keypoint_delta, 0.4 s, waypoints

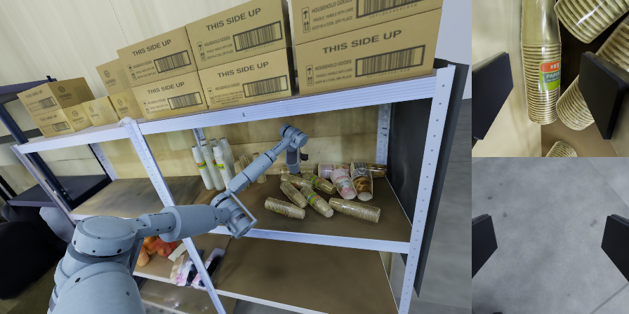R 607 900 -107, 47 82 33, 61 -3 -79, 88. L 179 523 877, 19 83 52, -27 55 -79, 53. Base. Head 55 32. Camera 613, -10 41 90, 97 24 0

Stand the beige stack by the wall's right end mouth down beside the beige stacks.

R500500500503500496497500504 L502503502505496510502498501 E499500
